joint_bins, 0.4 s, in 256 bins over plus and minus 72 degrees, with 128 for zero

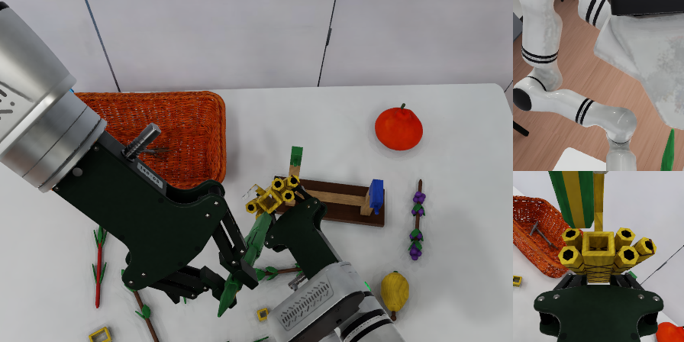R joints 28 100 5 94 113 64 -91, 401 -35 195, 88 43 -18, 46 -75 48, 24. L joints -70 -55 -53 -84 30 -81 110, 214 9 426, -38 -67 -64, -48 73 -49, 14. Camera 110 -6 764, 50 -1 -87, -2 -100 0

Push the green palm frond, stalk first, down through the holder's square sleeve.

128 128 128 128 128 128 128 0 126 124 129 135 130 125 130 0
